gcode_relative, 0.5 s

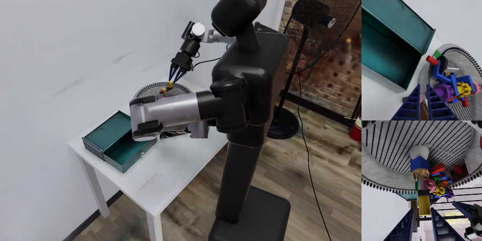R 407 -183 194, 17 68 -71, -96 27 2, 28. L 344 95 154, 84 -16 -51, 20 -80 57, 12. Camera -151 858 1044, 31 -65 -70, -90 -44 1

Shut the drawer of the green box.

T1 G91 G1 X0.0 Y0.0 Z0.0 A0.0 B0.0 C0.0 S27.2
T2 G91 G1 X-4.2 Y52.7 Z-48.8 A9.4 B-5.0 C-5.5 S3.6
